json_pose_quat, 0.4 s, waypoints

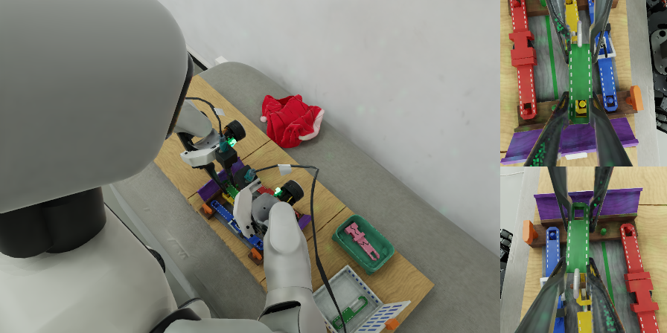R 258 28 102, 9 78 -62, 99 -12 0, 17. L 263 68 104, -8 -63 -78, -99 13 0, 17. Camera 22 -224 755, 40 38 -84, 69 -73 0
{"right": {"position": [0.258, 0.028, 0.102], "rotation": [0.289, -0.674, -0.597, -0.325], "gripper": 0.017}, "left": {"position": [0.263, 0.068, 0.104], "rotation": [0.250, 0.623, -0.707, 0.223], "gripper": 0.017}}

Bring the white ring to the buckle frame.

{"right": {"position": [0.259, 0.027, 0.101], "rotation": [0.290, -0.674, -0.597, -0.325], "gripper": 0.030}, "left": {"position": [0.263, 0.068, 0.106], "rotation": [0.251, 0.621, -0.708, 0.223], "gripper": 0.000}}
